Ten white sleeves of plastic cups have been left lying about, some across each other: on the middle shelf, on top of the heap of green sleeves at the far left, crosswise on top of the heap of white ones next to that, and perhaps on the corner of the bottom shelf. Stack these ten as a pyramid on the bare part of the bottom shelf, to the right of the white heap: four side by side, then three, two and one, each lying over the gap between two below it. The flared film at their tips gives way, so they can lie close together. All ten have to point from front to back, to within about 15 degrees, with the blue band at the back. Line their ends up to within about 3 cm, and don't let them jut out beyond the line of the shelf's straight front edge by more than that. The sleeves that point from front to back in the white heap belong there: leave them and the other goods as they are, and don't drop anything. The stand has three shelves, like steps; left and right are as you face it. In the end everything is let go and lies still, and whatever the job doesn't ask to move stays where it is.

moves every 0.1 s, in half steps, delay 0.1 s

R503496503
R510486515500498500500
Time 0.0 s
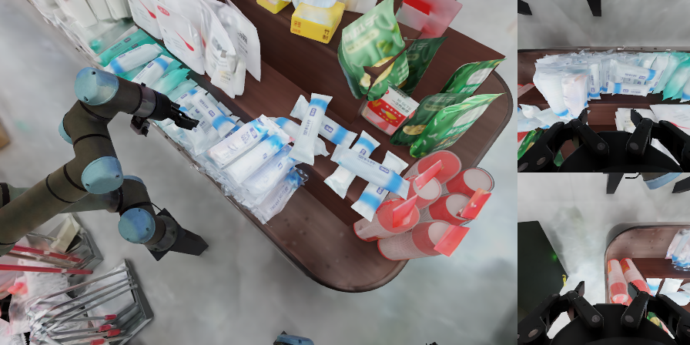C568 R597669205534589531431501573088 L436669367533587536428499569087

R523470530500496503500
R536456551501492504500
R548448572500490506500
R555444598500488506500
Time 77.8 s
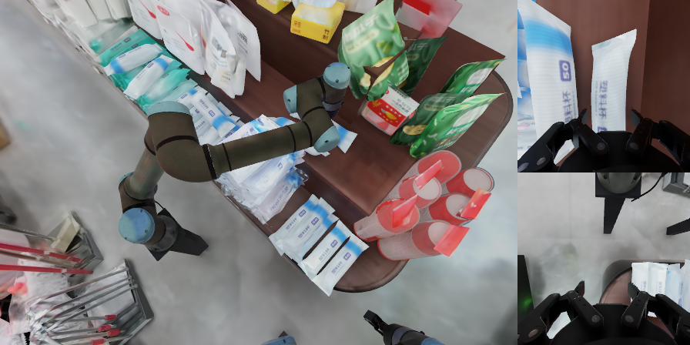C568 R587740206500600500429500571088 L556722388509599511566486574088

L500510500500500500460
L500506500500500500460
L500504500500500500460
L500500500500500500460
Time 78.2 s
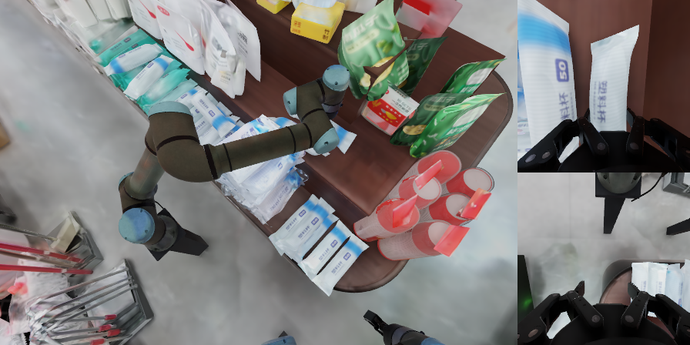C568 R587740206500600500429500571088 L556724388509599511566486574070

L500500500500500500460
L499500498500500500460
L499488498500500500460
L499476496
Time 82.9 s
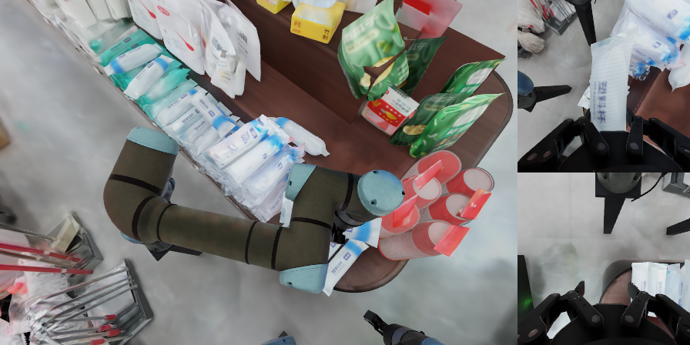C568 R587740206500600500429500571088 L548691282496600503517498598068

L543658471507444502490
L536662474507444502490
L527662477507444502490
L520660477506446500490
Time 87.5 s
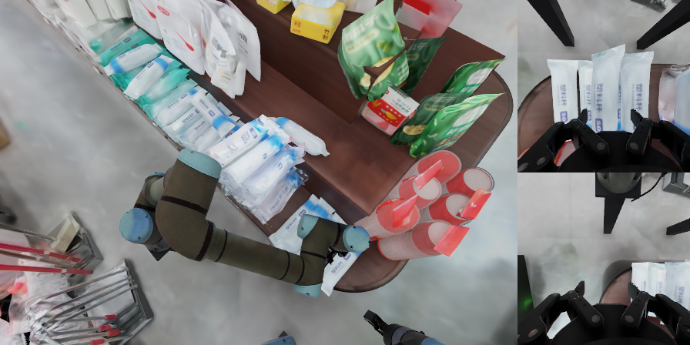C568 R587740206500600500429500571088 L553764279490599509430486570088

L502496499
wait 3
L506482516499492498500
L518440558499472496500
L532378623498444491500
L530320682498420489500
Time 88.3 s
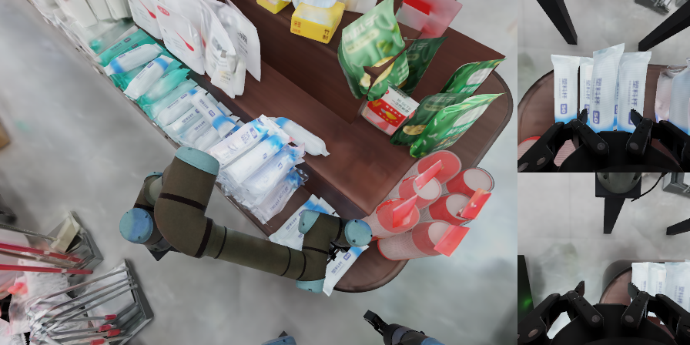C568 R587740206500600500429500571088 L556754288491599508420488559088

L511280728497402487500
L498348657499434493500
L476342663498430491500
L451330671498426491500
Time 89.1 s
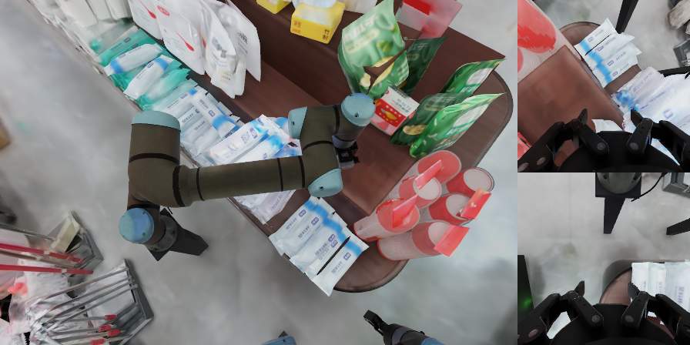C568 R587740206500600500429500571088 L546695347499600500403499475088

L469448547500478497500
L489488512500494500500
hold
hold
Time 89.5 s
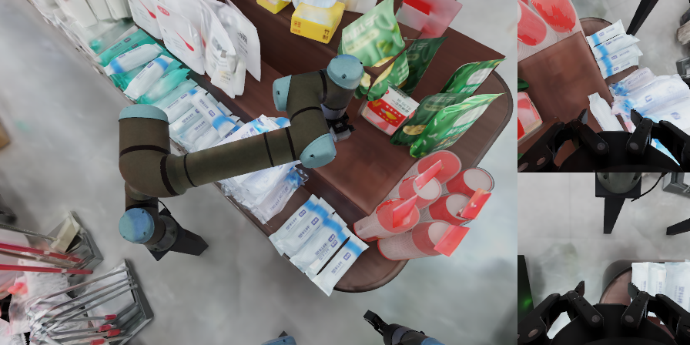C568 R587740206500600500429500571088 L542688353500600500406500465088

L501504502
L501504502
hold
hold
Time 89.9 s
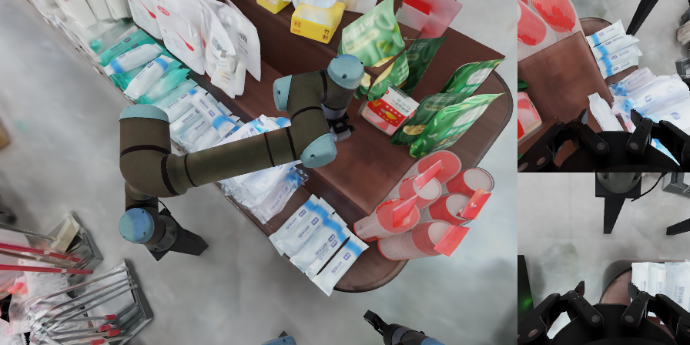C568 R587740206500600500429500571088 L542688353500600500406500465088

hold
L490530538494482508500
L460590616481442527500
L423644687468404546500
L417636674470410544500
L449576594483450523500
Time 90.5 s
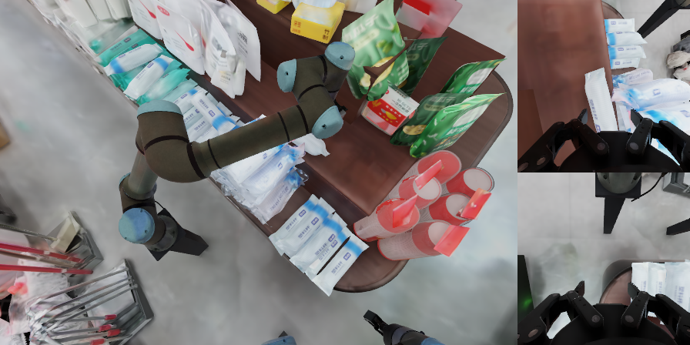C568 R587740206500600500429500571088 L532708378482596480434474430088

L484522524495486507500
hold
L500496500
hold
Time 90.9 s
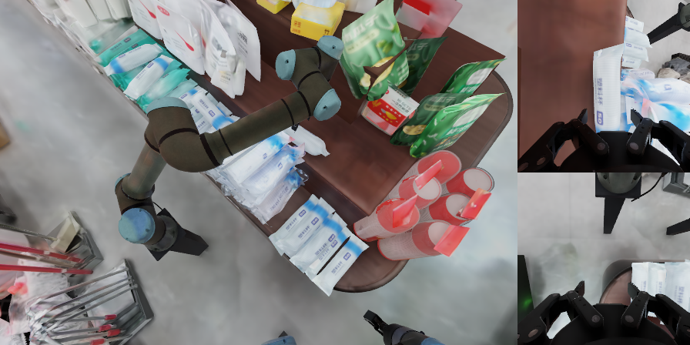C568 R587740206500600500429500571088 L530711381481595477439470427088

hold
L500512494498498501494
L501522492495496504494
L501528489495496504495
L499528490
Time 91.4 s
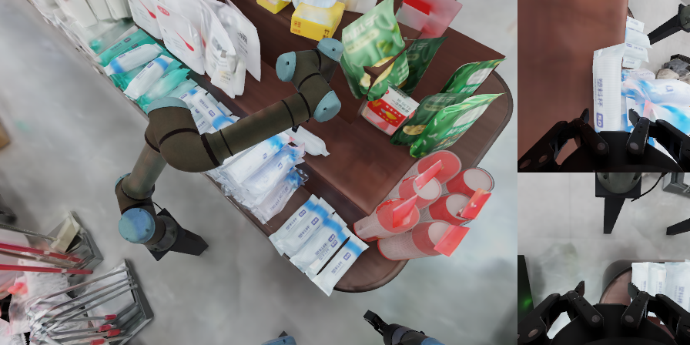C568 R587740206500600500429500571088 L530714380480595475440468426082

L495528491
L494526490
L492526491
L494526490
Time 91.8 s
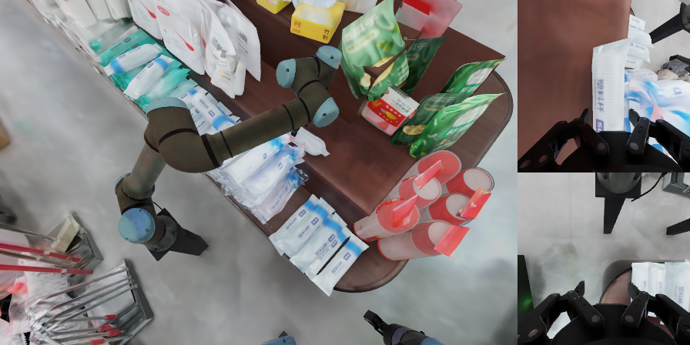C568 R587740206500600500429500571088 L529720379479595475441467426082

L494526490
L495518491
L496510495500500500460
L499502498499500498460
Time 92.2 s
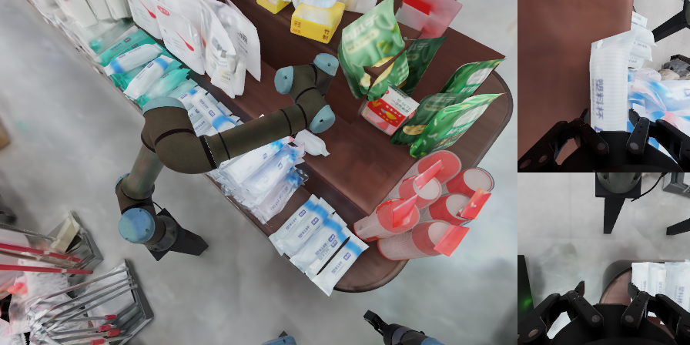C568 R587740206500600500429500571088 L528724378479595475441467426081

L502500499499500498460
L502500499499500498460
L500498500500500500460
L500498500500500500460
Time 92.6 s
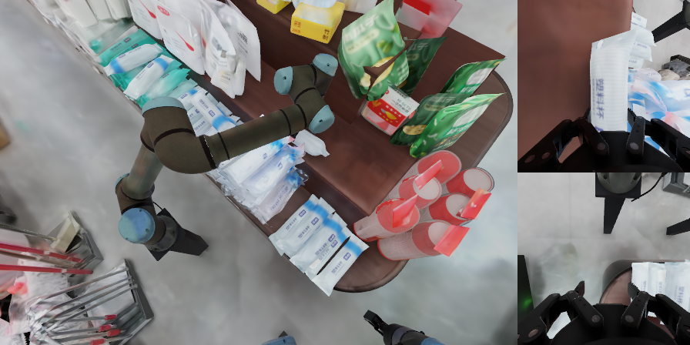C568 R587740206500600500429500571088 L528724377480595475441467426073

L504486505500498500490
L507476508
L510470512500496500490
L510470512500496500490
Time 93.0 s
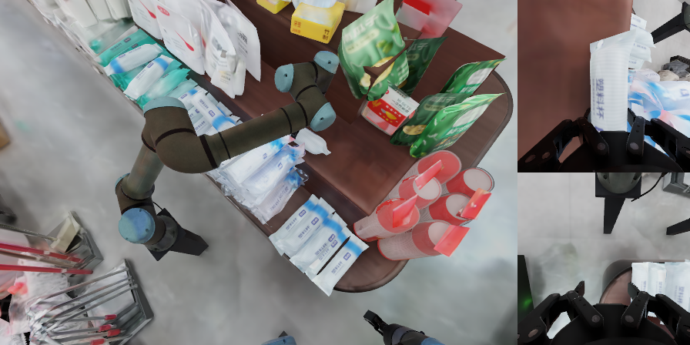C568 R587740206500600500429500571088 L529721378480595474441467426072

L509476511
L508474509500496500490
L508474512500494500490
L509468513500494500490
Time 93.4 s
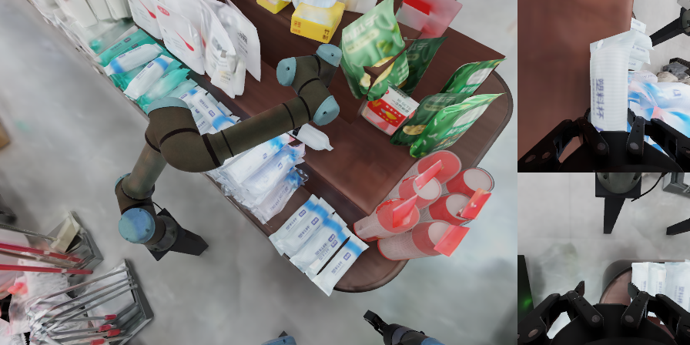C568 R587740206500600500429500571088 L530716380481595474443467424072

L509470513
L508476509500496500490
L505486506
L501496502
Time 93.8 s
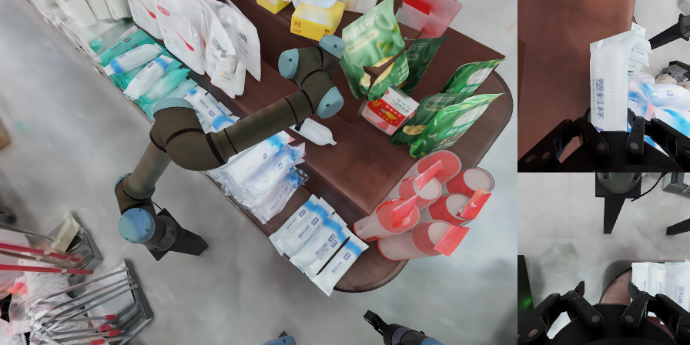C568 R587740206500600500429500571088 L532712382481595474445468423072

hold
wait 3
L520470477509510492490
L560406425529532475490
L589342371546552458490
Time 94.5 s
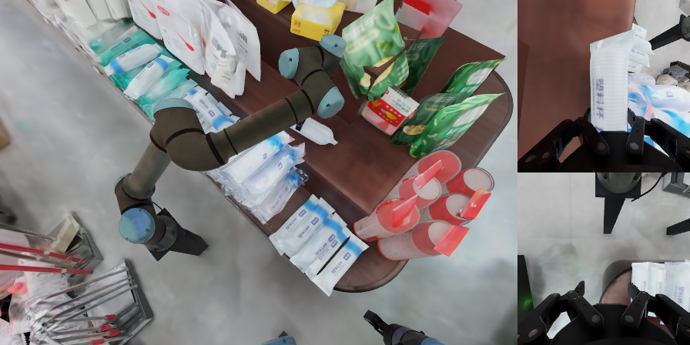C568 R587740206500600500429500571088 L535707378484597480439475425072

L576344374541546459490
L538410428522524476490
L509472479506506492490
hold
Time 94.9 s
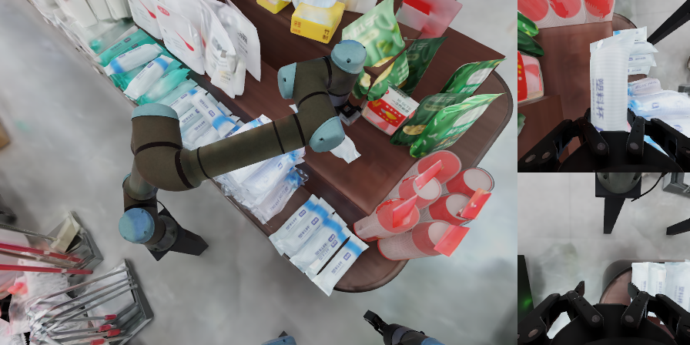C568 R587740206500600500429500571088 L545688362500600500423500436072

hold
hold
hold
L513510475500510500490
L544544407500532500490
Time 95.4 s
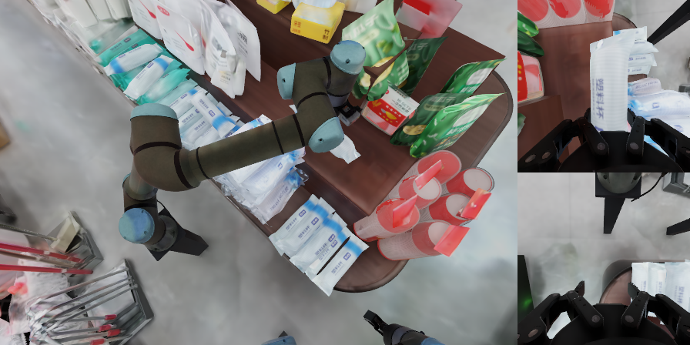C568 R587740206500600500429500571088 L545688362500600500422500437072

L576592312501562502490
L584634223501588502490
L553594297500564500490
L530604274500570500490
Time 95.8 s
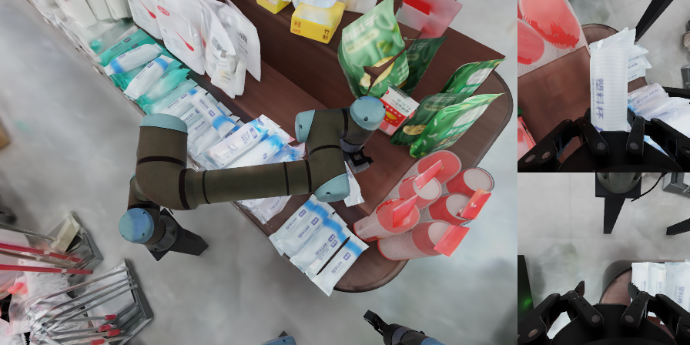C568 R587740206500600500429500571088 L558707323500600500403500477072

L508614248500578500490
L502604272500570500490
L481590303500562500490
L469578332500554500490
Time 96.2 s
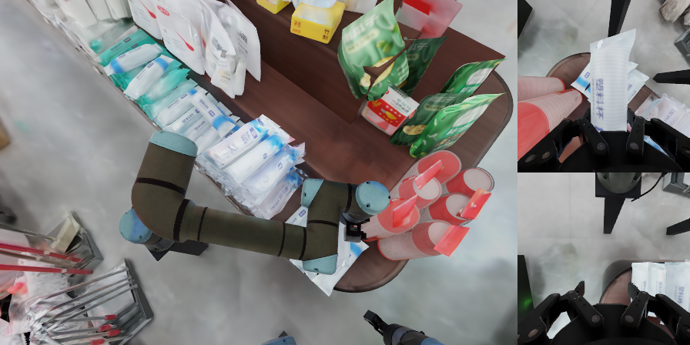C568 R587740206500600500429500571088 L559722290500600500401500512072

L461582325500556500490
L479536423500526500490
L494508481500508500490
hold
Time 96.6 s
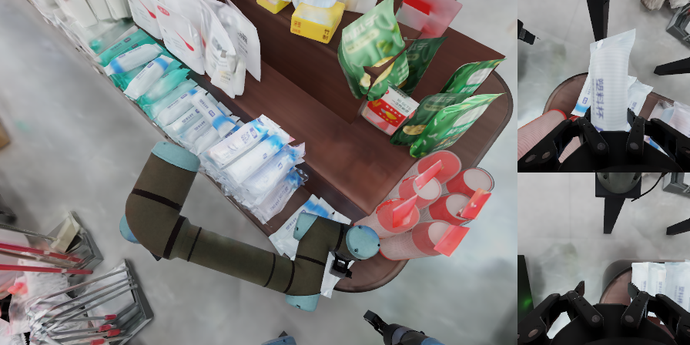C568 R587740206500600500429500571088 L554732267500600500407500537072

hold
hold
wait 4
L509514495503504503490
L532552485508516512490
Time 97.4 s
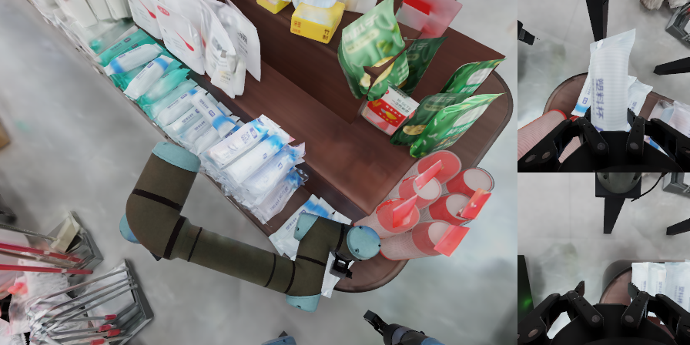C568 R587740206500600500429500571088 L554733267500600501407499538072

L558602472517534523490
L571646463523548533490
L565662463524552535490
L548654470520548533490
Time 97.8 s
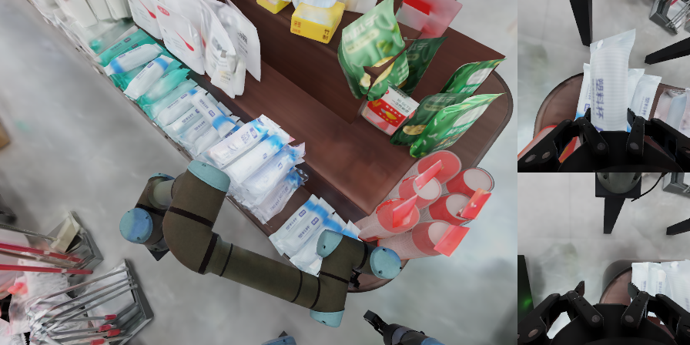C568 R587740206500600500429500571088 L566755261484598515421479558072

L526610481512532524490
L508552491506516513490
L500514497
hold
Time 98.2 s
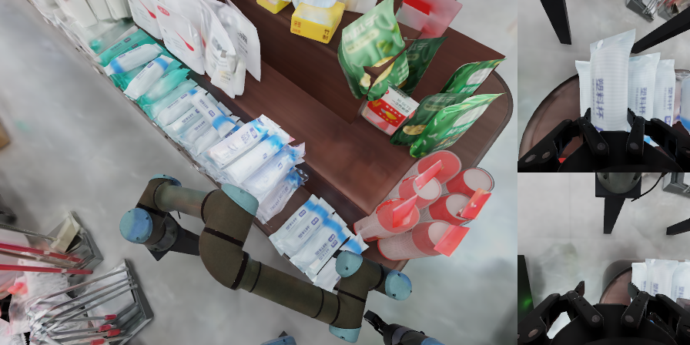C568 R587740206500600500429500571088 L569769259477594523433467567072

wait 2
L502508509
L502514517
L502522527
L499522530
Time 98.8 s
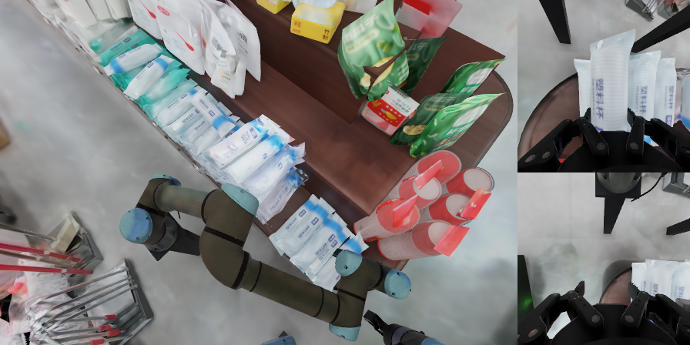C568 R587740206500600500429500571088 L569771261477595523433467567072

L501522528
L501520526
L500516518
L496512511
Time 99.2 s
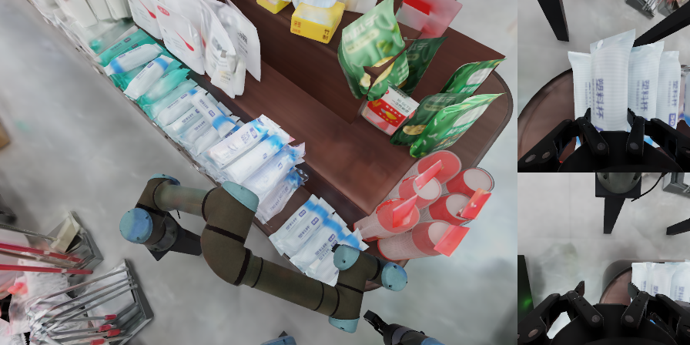C568 R587740206500600500429500571088 L569774265477595523433467567072

L495508504500500500514
L498504501
hold
L501496502
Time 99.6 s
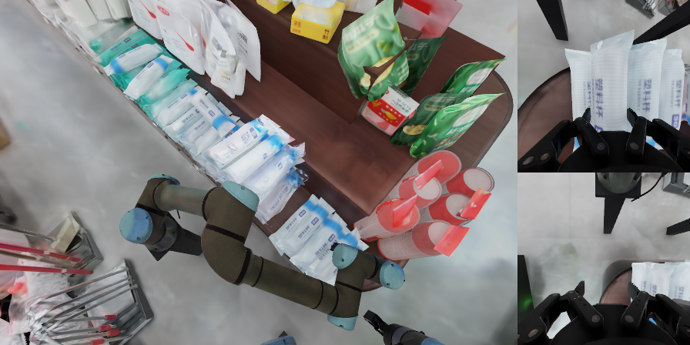C568 R587740206500600500429500571088 L569775266477595523434467567086

L501484502500500500490
L501472502500500500490
L501462502500500500491
L501462502
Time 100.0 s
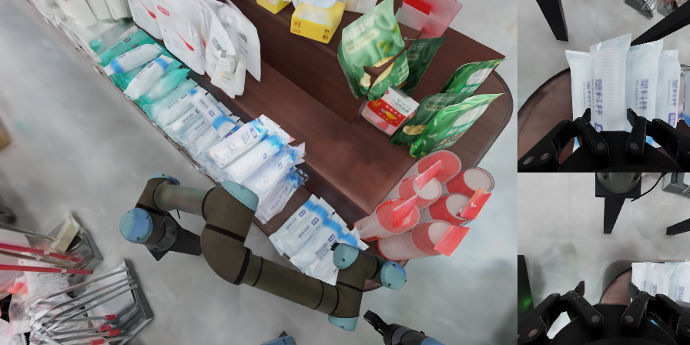C568 R587740206500600500429500571088 L569772266477594523434467567076

L501462502
L501472502
L499472498500500500512
L497472497500500500512
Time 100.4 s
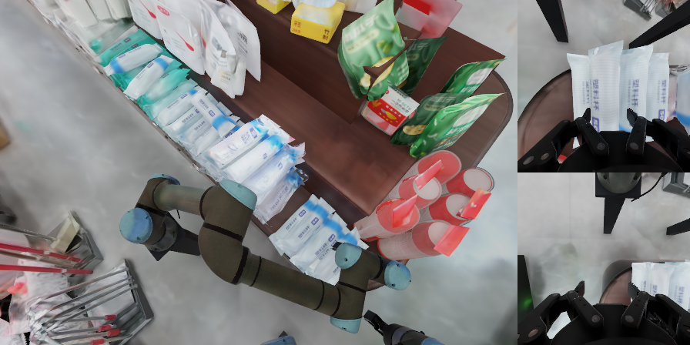C568 R587740206500600500429500571088 L569767266477594523434467567076

L496468495500500500511
L499480496
L500490497
L502496499
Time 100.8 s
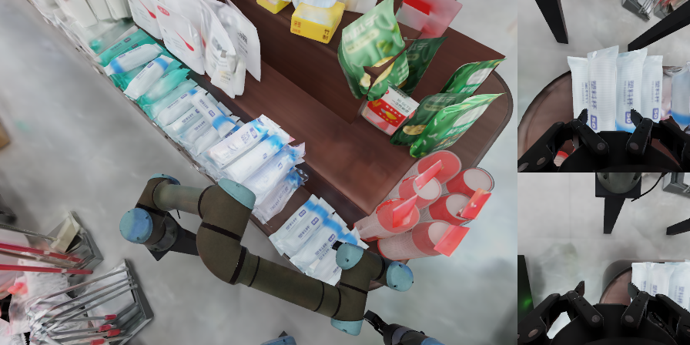C568 R587740206500600500429500571088 L568764265477594523434467567088

hold
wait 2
L498486513499496498500
L493450553497488497500
L481400613496478493500
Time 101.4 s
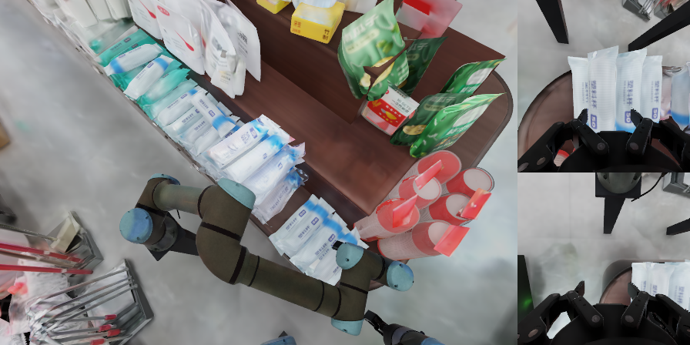C568 R587740206500600500429500571088 L568761267477595522432468566088

L461350673494468490500
L432314716493460485500
L447368651494472490500
L422360664494468490500
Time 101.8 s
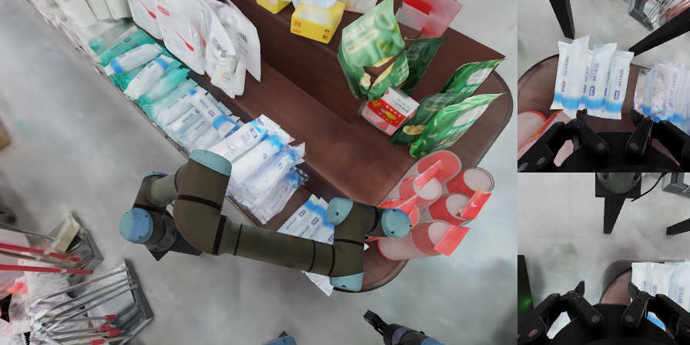C568 R587740206500600500429500571088 L559732300480597514417476551088

L384342684494460487500
L392360666495464488500
L369360657497464487500
L337362658494460487500
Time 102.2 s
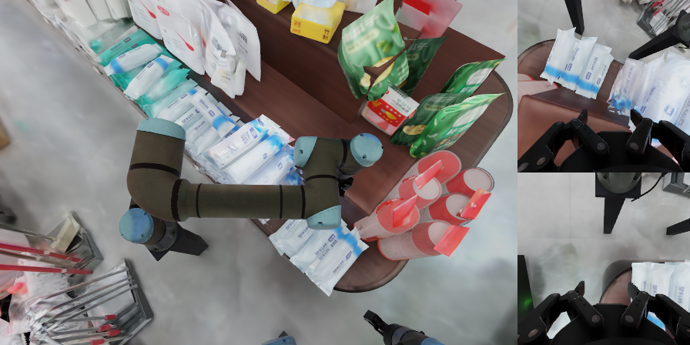C568 R587740206500600500429500571088 L543711325484598508408483535088

L350376642495464488500
L344392616497466487500
L327398603497464487500
L343408590498468489500
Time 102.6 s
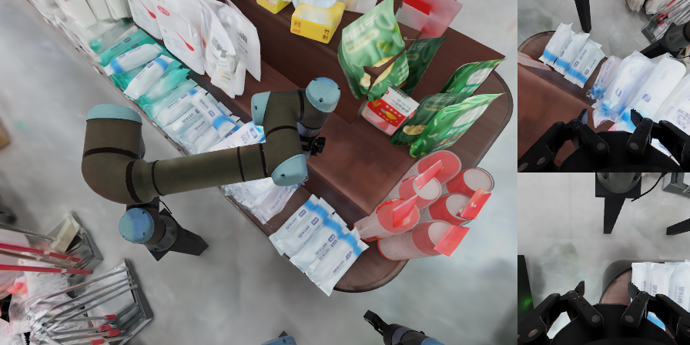C568 R587740206500600500429500571088 L510687352492600502401492511088

L359426563498472489500
L367442548501476492500
L341434554498470489500
L403462528499482493500
